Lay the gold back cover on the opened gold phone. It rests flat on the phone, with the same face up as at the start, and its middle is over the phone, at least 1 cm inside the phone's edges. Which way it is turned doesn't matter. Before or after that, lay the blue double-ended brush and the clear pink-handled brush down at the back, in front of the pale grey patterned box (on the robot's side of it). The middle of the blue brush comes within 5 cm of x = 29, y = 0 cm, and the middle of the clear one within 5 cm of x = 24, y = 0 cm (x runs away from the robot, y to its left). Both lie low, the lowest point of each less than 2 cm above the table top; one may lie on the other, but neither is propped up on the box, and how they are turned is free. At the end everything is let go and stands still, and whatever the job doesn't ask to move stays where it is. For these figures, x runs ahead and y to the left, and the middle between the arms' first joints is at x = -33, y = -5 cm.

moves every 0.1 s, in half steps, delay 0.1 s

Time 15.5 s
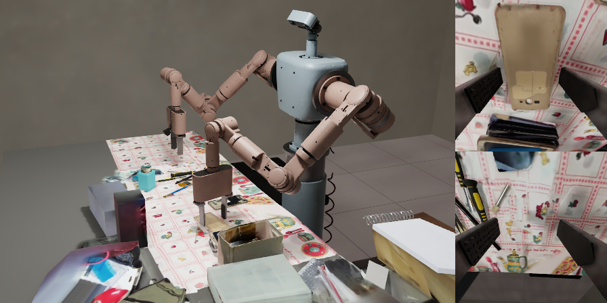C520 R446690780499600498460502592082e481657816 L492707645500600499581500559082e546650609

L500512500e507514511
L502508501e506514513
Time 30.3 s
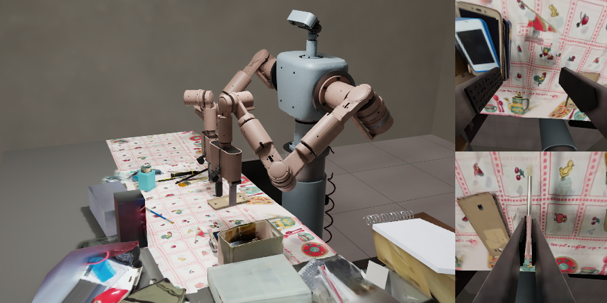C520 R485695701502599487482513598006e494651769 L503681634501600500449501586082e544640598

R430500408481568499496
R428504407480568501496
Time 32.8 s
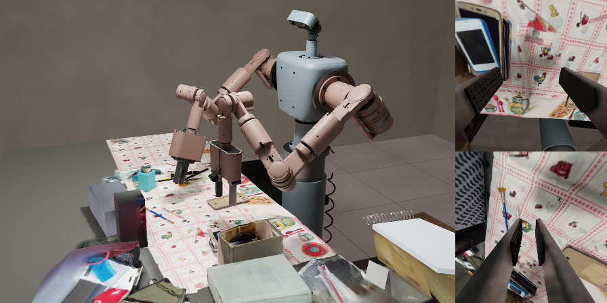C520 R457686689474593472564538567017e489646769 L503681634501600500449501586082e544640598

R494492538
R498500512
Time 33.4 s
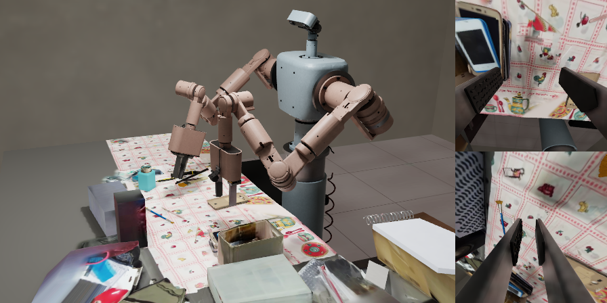C520 R456686694474593473564537567017e487647774 L503681634501600500449501586082e544640598

hold
hold
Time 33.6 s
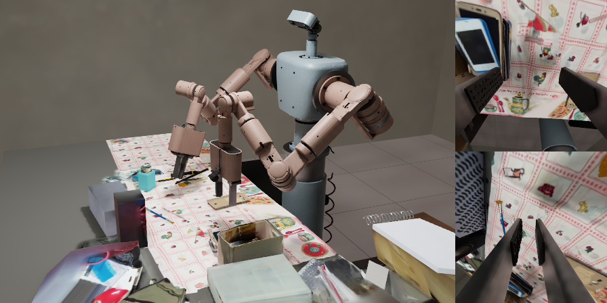C520 R456686694474593473564537567017e487647774 L503681634501600500449501586082e544640598

hold
hold
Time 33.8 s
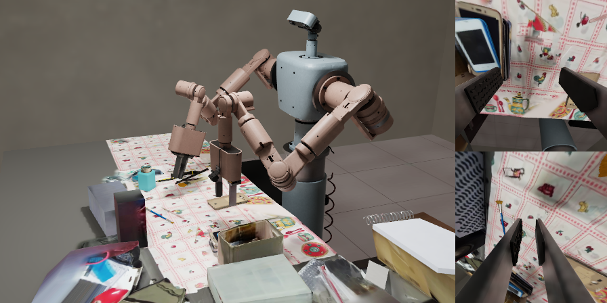C520 R456686694474593473564537567017e487647774 L503681634501600500449501586082e544640598

hold
hold
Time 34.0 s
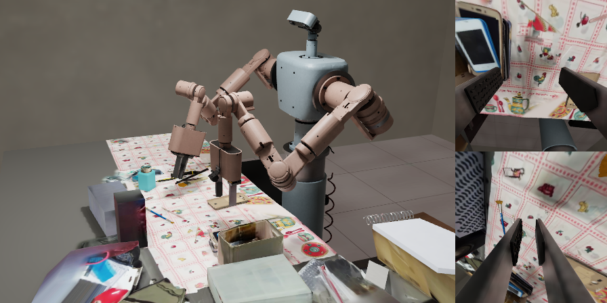C520 R456686694474593473564537567017e487647774 L503681634501600500449501586082e544640598

hold
hold
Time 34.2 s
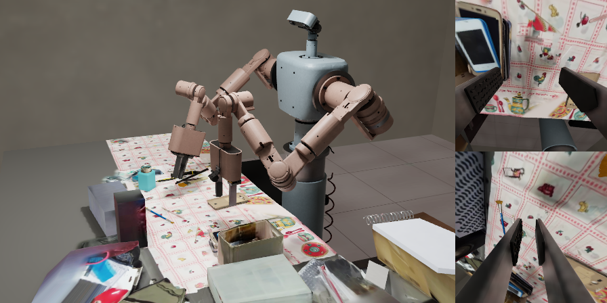C520 R456686694474593473564537567017e487647774 L503681634501600500449501586082e544640598

done
